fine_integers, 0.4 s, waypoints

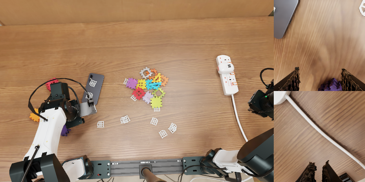R 202 -427 144, -1 1 -100, -67 -75 0, 6. L 224 291 66, 12 2 -99, -94 -32 -12, 46. Camera 33 32 908, 33 0 -94, -4 -100 -1
20219,-42688,14405,-29342,11185,233,578,22392,29124,6617,-24837,17814,-1323,4594

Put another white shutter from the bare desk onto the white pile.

20223,-42689,14391,-29340,11196,224,488,20361,21199,4833,-22588,21084,-1274,4616
